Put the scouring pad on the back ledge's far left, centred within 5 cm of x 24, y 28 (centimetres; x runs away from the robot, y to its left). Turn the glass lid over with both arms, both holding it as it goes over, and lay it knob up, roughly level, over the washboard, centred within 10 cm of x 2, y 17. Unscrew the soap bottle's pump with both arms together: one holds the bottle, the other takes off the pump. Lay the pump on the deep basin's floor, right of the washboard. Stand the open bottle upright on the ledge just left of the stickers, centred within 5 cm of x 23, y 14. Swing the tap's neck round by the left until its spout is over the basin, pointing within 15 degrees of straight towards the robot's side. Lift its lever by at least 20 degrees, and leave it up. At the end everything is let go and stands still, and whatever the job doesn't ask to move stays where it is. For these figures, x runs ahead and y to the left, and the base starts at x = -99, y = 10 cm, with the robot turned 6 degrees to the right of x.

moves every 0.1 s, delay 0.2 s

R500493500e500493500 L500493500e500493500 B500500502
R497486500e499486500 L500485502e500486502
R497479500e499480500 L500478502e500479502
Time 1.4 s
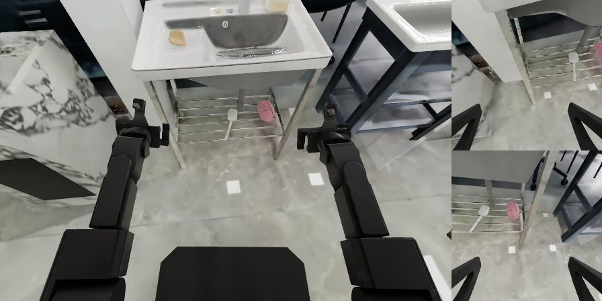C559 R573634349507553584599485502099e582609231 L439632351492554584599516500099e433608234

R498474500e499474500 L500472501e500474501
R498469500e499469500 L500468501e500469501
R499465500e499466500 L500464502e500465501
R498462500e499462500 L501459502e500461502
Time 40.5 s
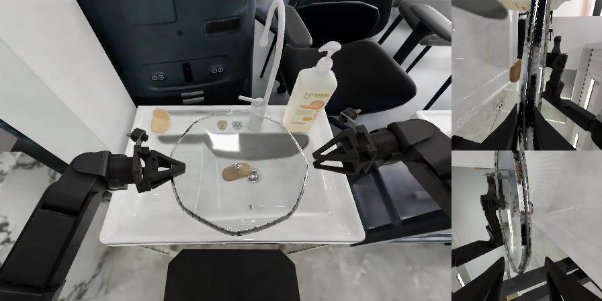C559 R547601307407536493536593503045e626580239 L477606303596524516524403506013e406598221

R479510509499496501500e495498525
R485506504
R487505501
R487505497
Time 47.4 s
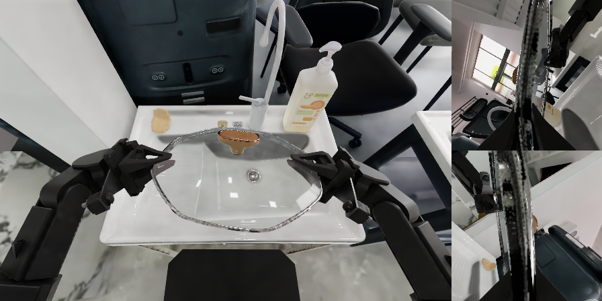C559 R530588299407468518537414536010e604599218 L475587298597474503525589462013e406598222

R496494500519499500491 L494513504516497501490e490493506
R496495501517499501491 L494513506514497501490e485490509
R494495500515499501491 L493513504512499503490
R493496499511499501491 L492512505510498503490
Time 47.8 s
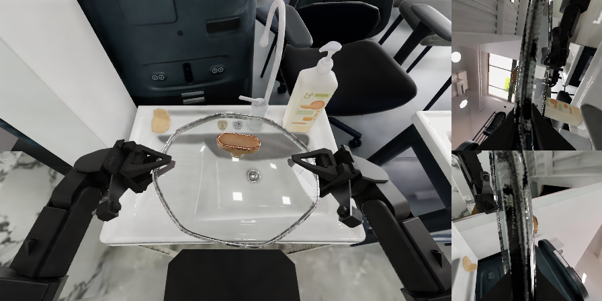C559 R530587299406466510535407515010e602601220 L475587298596472498527595484013e406598223

R495495499509498501491e502499510 L493512505508497503490e487490507
R496495500506499501491e506496510 L494512505504497503490e482487508
R494496499503498500491 L494513502500499504490
R494495498 L494512501500499503490
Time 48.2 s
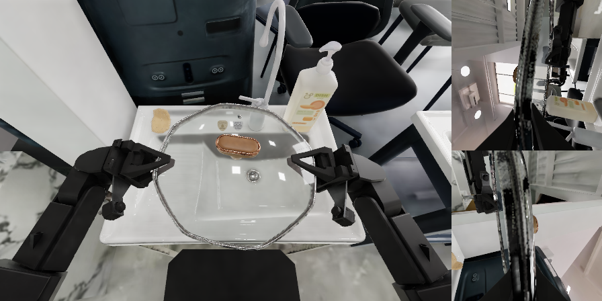C559 R529587299406465506535406500010e601602222 L474588299596472495528596499013e404597226

R495494498 L494511502500498503490e492493502
R495494498 L494511502499498503490e492493501
R495494498 L494510502499499503490
R495494498 L494510502499499503490
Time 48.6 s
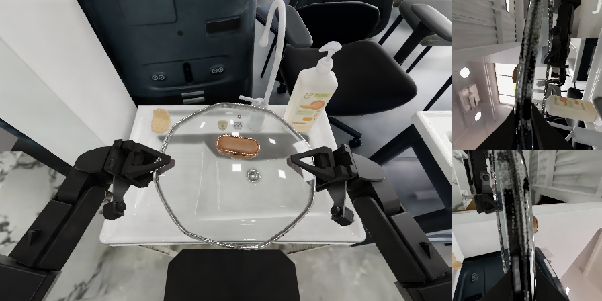C559 R529587299406465505535406499010e602601223 L474588298596472494528596500013e401595227

R495494498 L494508502499499503490
R497494498 L495506502
R498494498 L496505502
R498494498 L497504503
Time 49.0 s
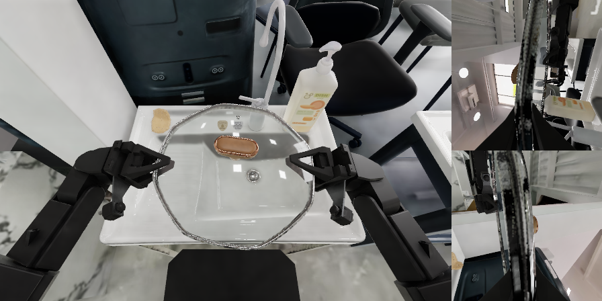C559 R529588299406466504534406499010e602601223 L474589298596473494527596500013e400594227

R499494498 L497504502
R499494499 L498504502
R499495499 L498503502
R499495499 L498503502499499501530
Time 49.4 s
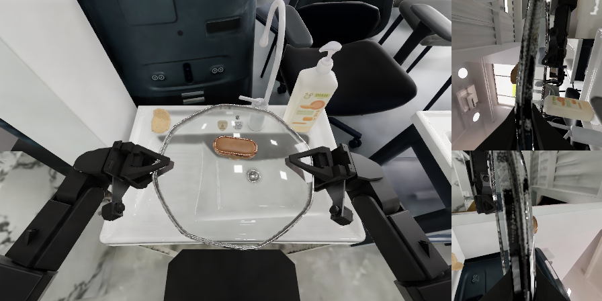C559 R529587299406466504534406500010e602601224 L474589298596474494526596500013e399594228

R499495499 L498503502499499501530
R500497500 L499500500500500500525
R502499504 L502496498501501499506
R503499504 L502497498
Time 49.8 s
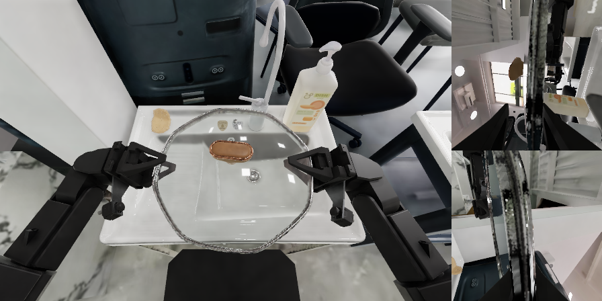C559 R527587297406466501534406500010e602601224 L473591299597475496525597499039e399594228

R503499504 L502497498
R503499504 L502498499
R502499503 L483502500
L464507501
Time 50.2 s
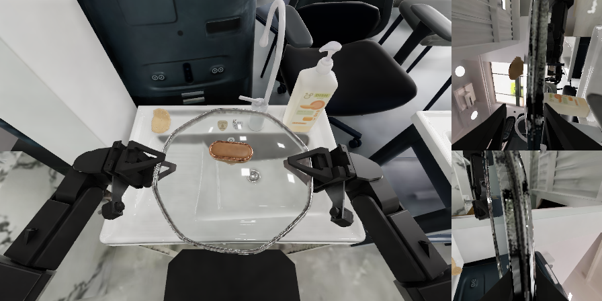C559 R528587297406466501534406499010e602601224 L473591299597475496525597499042e398593228

L457509504494496504530e468470499
L461508505489495508530e460460499
L475501495484499513518
L487492494480497512500
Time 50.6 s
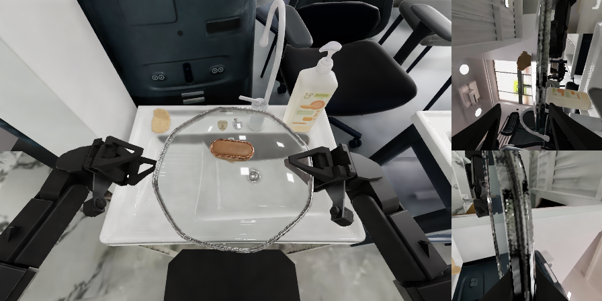C559 R528587298406465502535406500010e602601224 L459591301598478498522598497069e391585227

L497481487480499512500
L498475488480499514500
L503472490481499515500e470444505
L508474490480499515500e476448510
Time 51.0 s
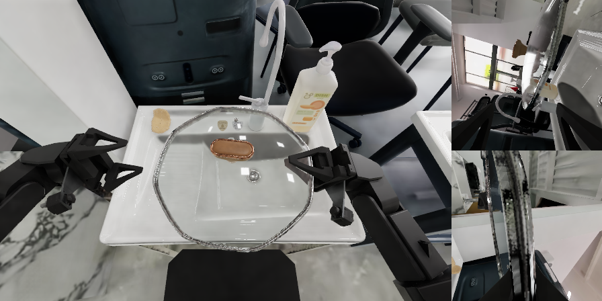C559 R528587298406465502535406500010e602601224 L455587301599498510505594465072e378568227

L518477491479499515500
L526475495481499514500
L536476496481500514500
L539479500481500515500
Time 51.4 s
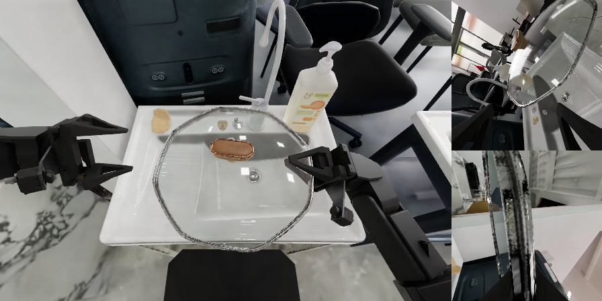C559 R528587298406465502535406500010e602601224 L459580301596524513490575435072e371554234

L542478503482499513500
L544481504481499511500
L539488505480499514500
L537490508479497515500
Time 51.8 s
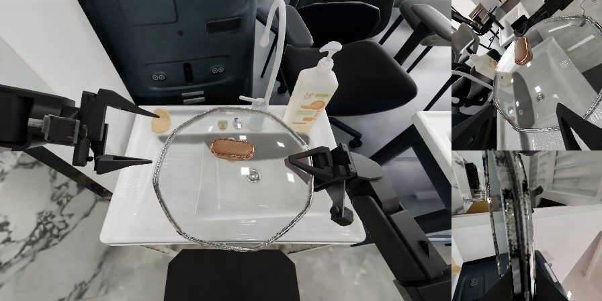C559 R528587298406465502535406500010e602601224 L475571300588547505479547414072e375553253

L535495505480497514500
L534499502480498513500
L528504500483499510500
L523506502487499508500
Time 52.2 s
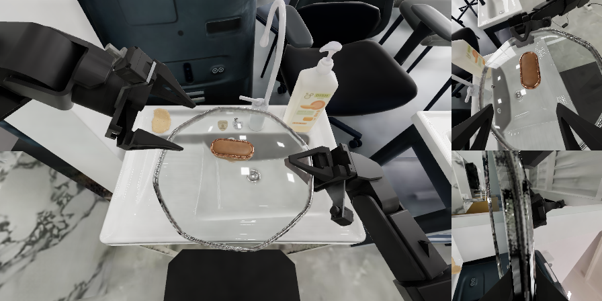C559 R528587298406466502534406500010e602601224 L486567302578563495479519404072e381547273

L514507500490499506500
L510506501494500504500
L506503500496500501500
L504502501
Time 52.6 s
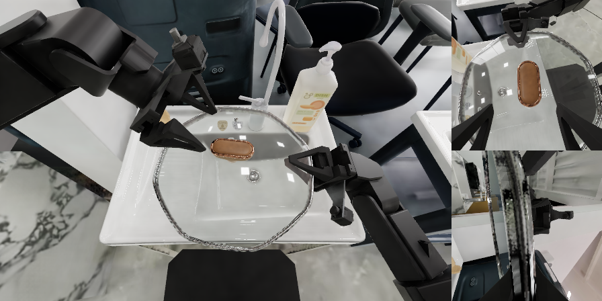C559 R528587298406466502534406500010e602601224 L493569302571570486480501402072e388546284

L502501501
L502501501
L502501501
L502501501
L502501500
hold
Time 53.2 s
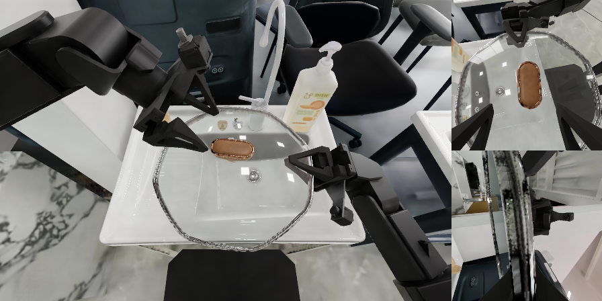C559 R528587298406466502534406500010e602601224 L494570303570570485480499402072e389546285

hold
hold
L508508496498499499500
L514515492497498497500
L515520489498499497500
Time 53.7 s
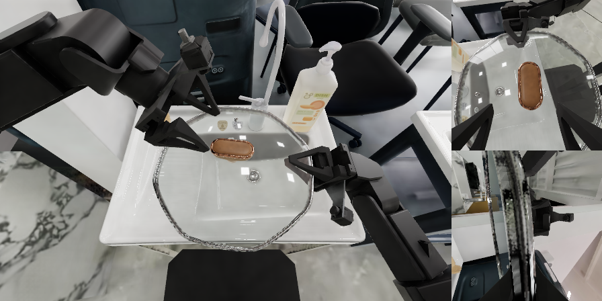C559 R528587298406466502534406500010e602601224 L495570303570569485481499402072e389547285

L508515489
L507509491
L508507493500500499500
L509509490
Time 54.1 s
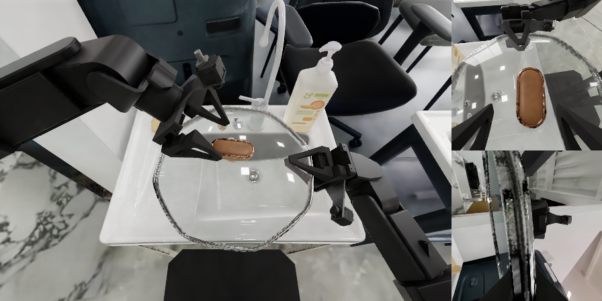C559 R528587298406466502534406500010e602601224 L499576302573567485484496401072e392551286

L507508490
L506506492
L505504492
L505504492
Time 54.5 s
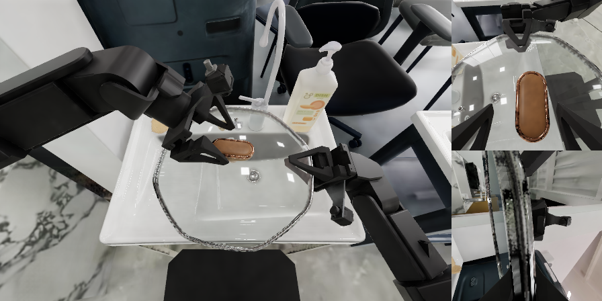C559 R528587298406466502534406500010e602601224 L502578301573566485484496401072e393554286

L505505493
L506505492
L504503493500501499460
L502501494500501499460
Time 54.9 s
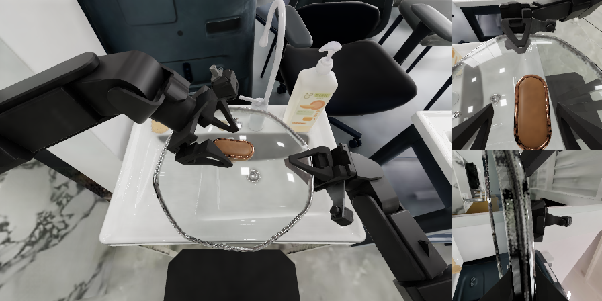C559 R528587298406466502534406500010e602601224 L504580301573566485484496401072e394555287

L500501495500501500460
L500501497500500500463
L500501497500500500466
L500501497500500500465
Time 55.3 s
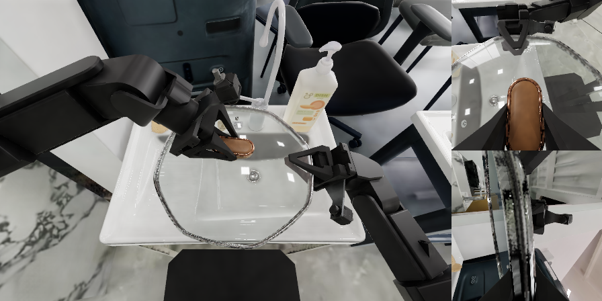C559 R528587299406466504534406500010e602601224 L504580300574566485484495401036e395556287

L500501497500500500465
L500500498
hold
hold
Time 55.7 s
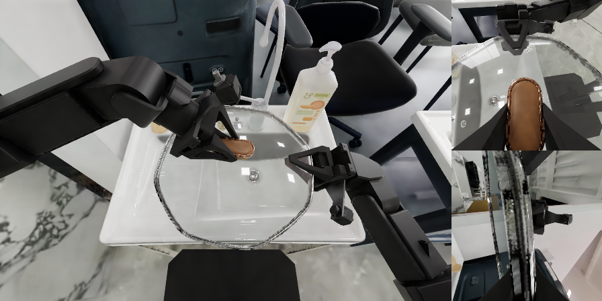C559 R528587298406466503534406500010e602601224 L504580299574566485484495401036e395557287

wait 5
R499499499500500500535
R499499499500500500535
R499501500499500500527
R501506502497500499507 L500496502
R501507502 L500495503
R501506502 L500495503
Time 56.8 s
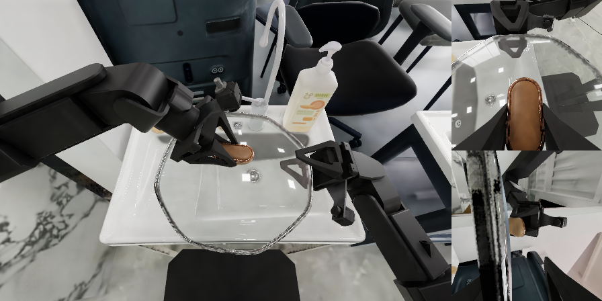C559 R528585298406465501535406498044e602601224 L504582298573566483483493402036e395557286

R501505502 L500495503
R501505502 L500495502
R501504501 L500495502
R516507501499501500500 L489497503
R530511501498502501500 L478500503
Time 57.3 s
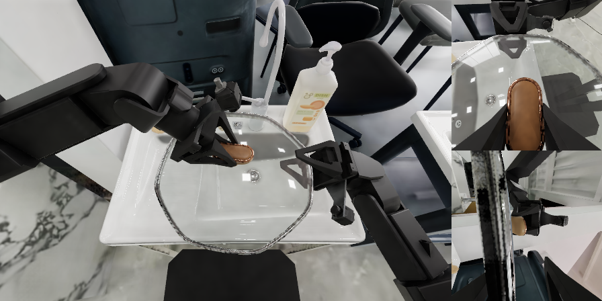C559 R528585298406465502535406498044e603601224 L504582298573566483483493402036e394557286

R535513509493506502528 L469508507500496502490
R534514512489508503528e522485493 L470515509499493502490
R526507517485511507516e516488493 L475525510498489503490
R520507519481512507500 L478531511496485504490
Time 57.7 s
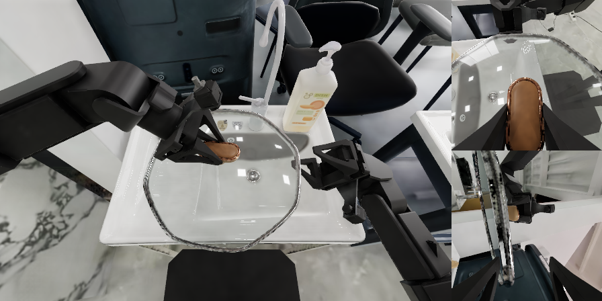C559 R537586301409459508541409501062e604600222 L497582299574566486484496401036e389555281

R515502520480514511500 L481536512496483504490
R515497522480516512500 L482538513496481504490
R513494522481515513500 L482539514495480504490
R512491520482515513500 L482540512496481505490
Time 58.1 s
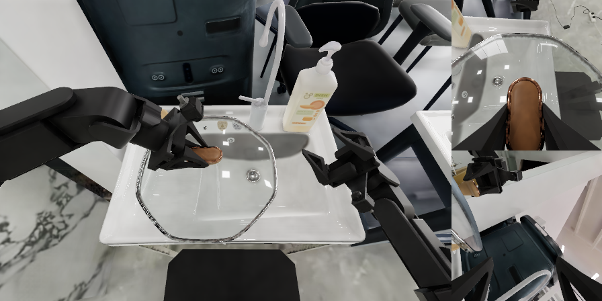C559 R546588311420453537555418515071e607598219 L490594304572569499505494400036e385557273

R512492521483515512500 L482540512496481505490
R512491519483515513500 L482539512496481504490
R513491520482515513500 L482539512496481504490
R512490520483515513500 L482540512496481505490e505521485
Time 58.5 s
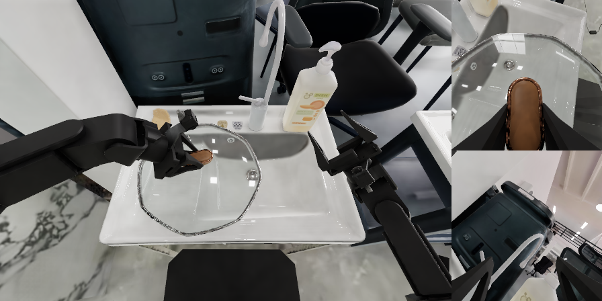C559 R552587323441455568574436522071e601601216 L484609310566573516533491406036e384562267

R512489520483515513500 L484540512496482505490e508523486
R512487521484515514500 L490539511496482503490
R512484522485515513500 L494537508497485502490
R513483525485515513500 L494536506497488502490
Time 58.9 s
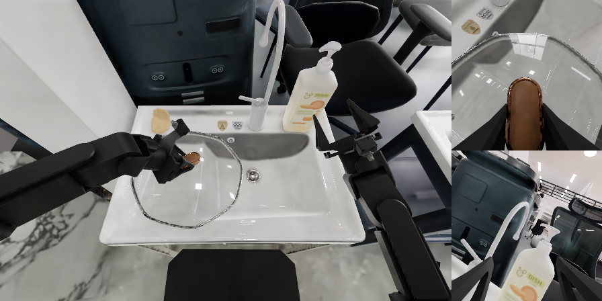C559 R558587333467472590589458519071e593605215 L475624316553579531558492419036e385569261

R512483524485516513500 L495534504498492502490
R510484523485516513500 L498532502498495501490
R503486520485515513500 L501527498
R498488519486515513500 L503525495
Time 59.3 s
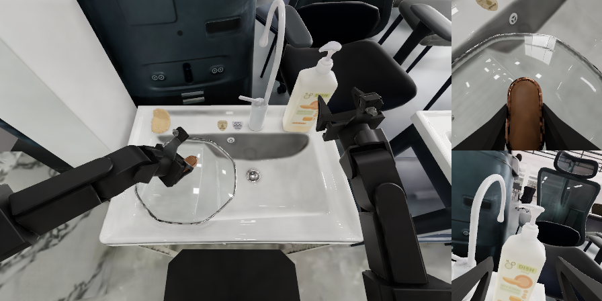C559 R563586343493496600598479506071e580610222 L472636320546580538570493429036e388575259

R494492516488513511500 L504519493
R488494514490510510500 L504515494
R492498509492507506500e487498523 L504510494
R491499507495504504500e499497517 L503509494
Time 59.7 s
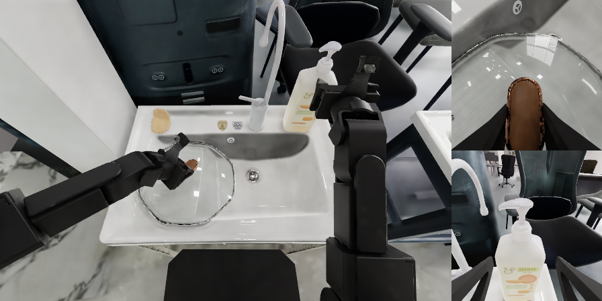C559 R563584350513519597599496488071e565613235 L471643321545581538572492431036e391578259

R494501503497501500500 L502507494
L502507495
R502500500 L502506495
R502500500 L502506495
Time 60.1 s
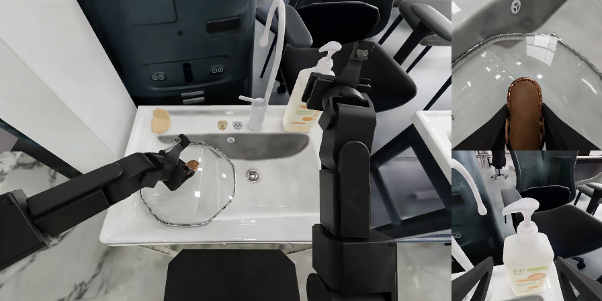C559 R560584353517526595598502482071e561613241 L472644320546581538571492430036e391578259

R502500500 L502506495
L502506495
R502499500 L501506495
L500505496
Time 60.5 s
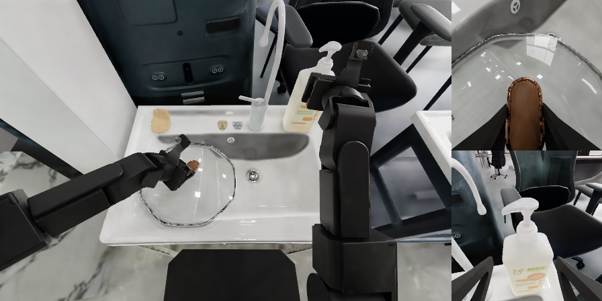C559 R560584353517526595598501482071e561613241 L472644320546581538571492430036e391578259

L499503498
L499502498
L499501498
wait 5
R504502514500497500500 L499501499500500500529
R507505528500495500500 L500500499500500500529
R511506529500497499500 L500500499500500500526
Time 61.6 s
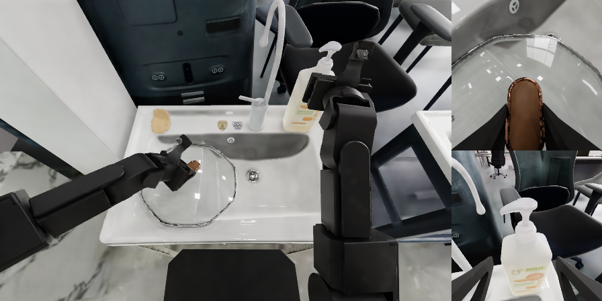C559 R560584353516526595599500483071e562612242 L473645320546580538571492430037e391579260

R511509528499499500500 L500500499500500500507
R507513530e513492522
R507510526e512492520 L494487495
R505508518 L489474490
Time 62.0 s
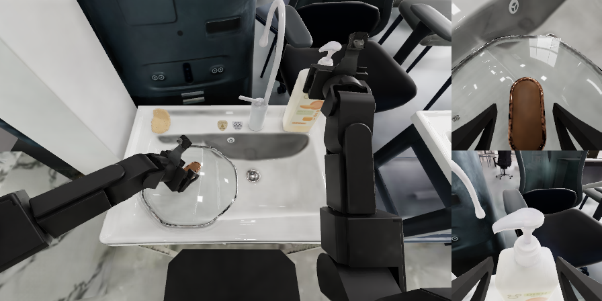C559 R563586364512525596599500487071e567610250 L473645320546580538571492430063e391578259

R499507507499499501460 L489463488503501497537
R497504502499499502460 L491460490505501495537
R498500500500499501460 L500462489508501492523
R500500500500500501464 L508462488511502489505
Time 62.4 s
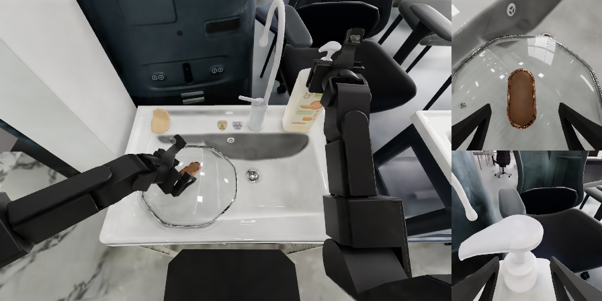C559 R565588370512526596599499488047e570608255 L470637316547579538570492429086e387575256

R501500500500500501465 L512465486512503487500
R501500500500500501465 L512465488514503487500
R500500500500500501465 L512465488514502488500
L513465487514503488500
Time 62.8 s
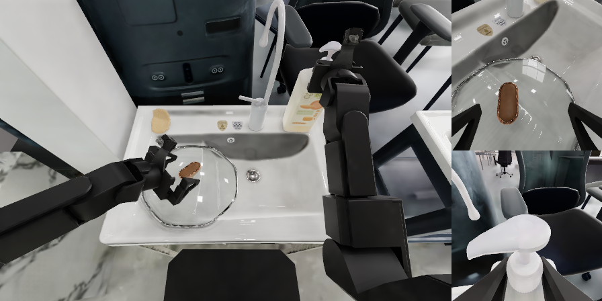C559 R564588371512526596599499488035e570608255 L474624312561563548567492426099e382571250

L514465487514503487500e496500482
L512466488514502487500e498502482
L506479492508501492500
L508480494507502493500
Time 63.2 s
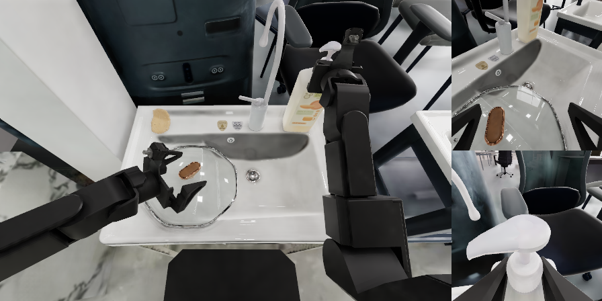C559 R564588371511526596599499488035e570608255 L480612307572540556563495423099e381571244

L508476496509501492500
L509477493508501492500
L506484495505501495500
Re505498500 L506486498505501495500
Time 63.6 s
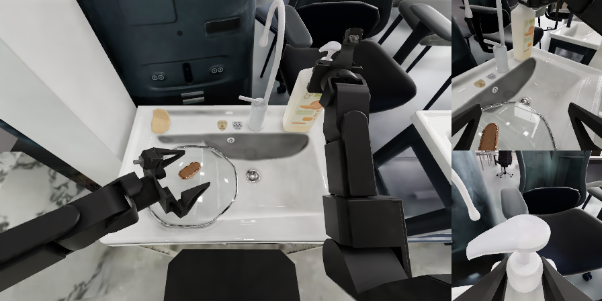C559 R564588371511526596599500488035e571608255 L484604303578524558561497421099e381572241

Re505498500 L506484498506501495500
L506486497505501495500
L506486498505501495500
L505487499504500496500
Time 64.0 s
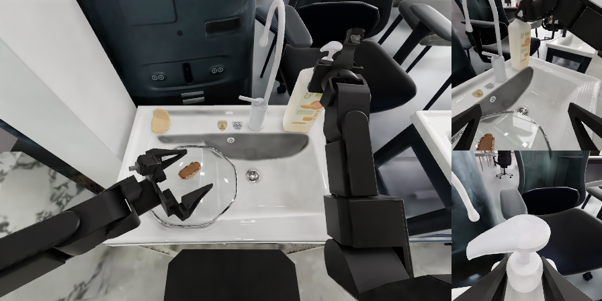C559 R564588371512526596599500488035e571608255 L485602302579518559560498420099e381573240

L504489499503500497500
L504489498503500497500
L505488499504500496500
L505488498503501496500
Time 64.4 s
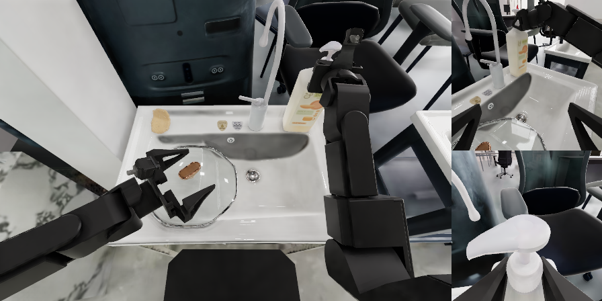C559 R564588371511526596599500488035e571608255 L487599301580512558559499419099e381573239

L503491500502501498500
L501492501
L501493502
L501492502
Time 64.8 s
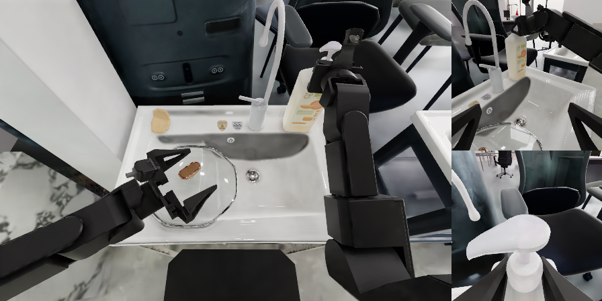C559 R564588371511526596599500488035e571608255 L488598300581509558559499419099e382574239

L500493502
L501492502
L500494502
L500495501
L500498501
hold
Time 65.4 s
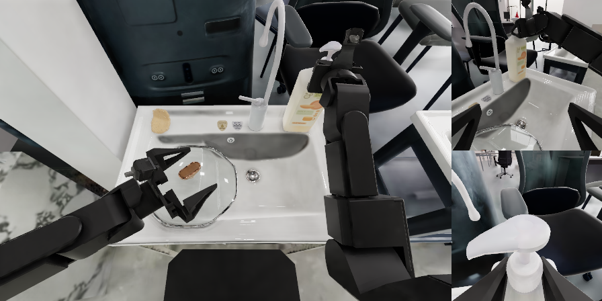C559 R564588371511526596599500488035e572608256 L488596300581508558559499419099e382574239

hold
R501486500
R501473500
R500462499
R499451499505500500490
R498443494508499499490
